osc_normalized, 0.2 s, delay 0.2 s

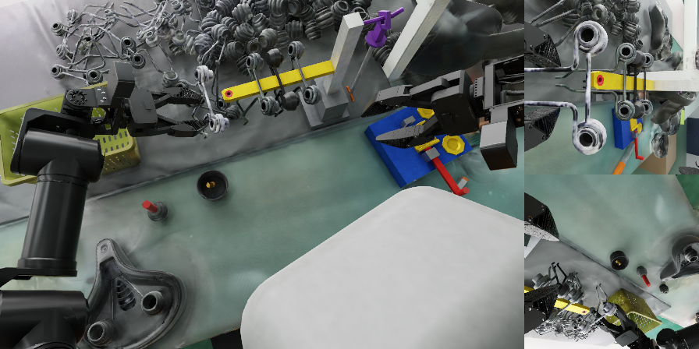R 345 -209 318, 26 65 -71, 62 45 65, 57. L 529 75 196, 1 -87 -49, -100 -1 0, 49. Camera 152 58 894, 27 -9 -96, -30 -95 0

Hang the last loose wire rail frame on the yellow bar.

[0.085, -0.070, -0.004, -0.117, -0.188, -0.041, -0.26, -0.005, 0.010, 0.000, 0.000, 0.000, 0.000, 0.84]
